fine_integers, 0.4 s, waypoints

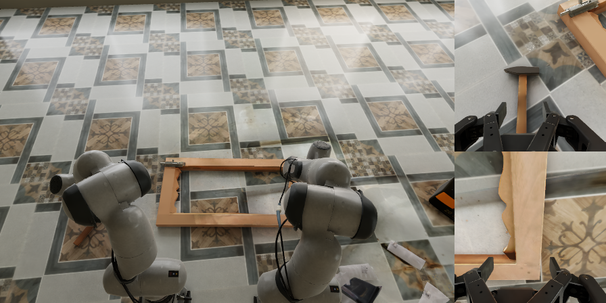R 440 -365 96, -21 -3 -98, 7 -100 2, 89. L 411 576 91, 40 -17 -90, -38 -92 1, 62. Camera -115 -12 1288, 55 3 -83, 8 -100 2
44018,-36508,9616,30971,1043,-3288,8889,41132,57574,9142,29213,-5767,6631,6205

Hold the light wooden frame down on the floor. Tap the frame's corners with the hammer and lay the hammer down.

44944,-36609,9253,31043,1151,-3836,8889,42293,58511,8472,29055,-5923,6920,6223
